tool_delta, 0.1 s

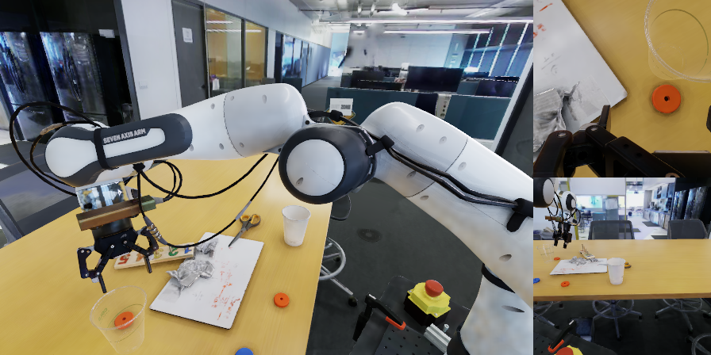R -287 462 422, 27 90 -35, -76 -3 -65, 87. Camera 547, 1 42 91, 100 -3 0

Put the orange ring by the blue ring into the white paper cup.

R491523524501503506501
